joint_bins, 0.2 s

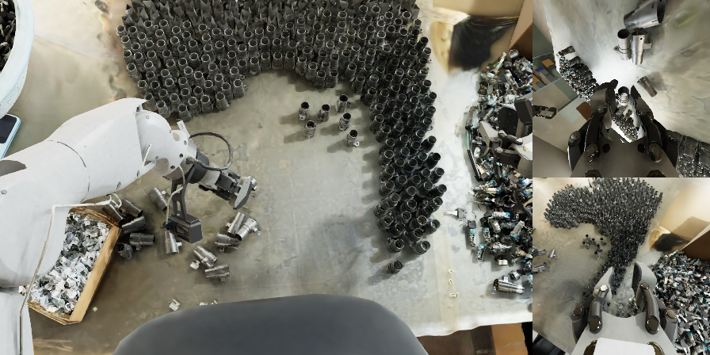R joints 69 -64 -122 -112 29 -24 -43, 472 -390 245, 80 34 -50, 40 -92 0, 31. L joints -24 -87 71 -69 98 35 40, 429 28 75, -22 -59 -78, 43 65 -62, 19. Camera 181 -8 935, 31 -2 -95, -6 -100 0

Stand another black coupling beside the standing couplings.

128 128 128 128 128 128 128 66 141 131 118 144 103 113 148 0
